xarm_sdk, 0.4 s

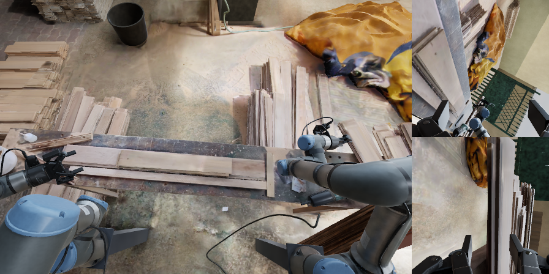R 585 -739 31, 22 -89 -39, 13 -37 92, 44. L 342 515 214, 57 -74 -36, 55 1 84, 87. Camera 154 -26 1013, 38 3 -92, 7 -100 0
right.set_servo_cartesian([585.1, -739.3, 30.8, 113.0, 2.2, 14.8])
right.set_gripper_position(428)
left.set_servo_cartesian([342.4, 515.5, 214.1, 113.5, 23.9, 47.7])
left.set_gripper_position(847)

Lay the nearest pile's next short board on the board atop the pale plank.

right.set_servo_cartesian([585.1, -764.7, 28.8, 113.0, 2.3, 14.8])
right.set_gripper_position(430)
left.set_servo_cartesian([342.4, 515.6, 214.2, 113.5, 24.0, 47.8])
left.set_gripper_position(850)
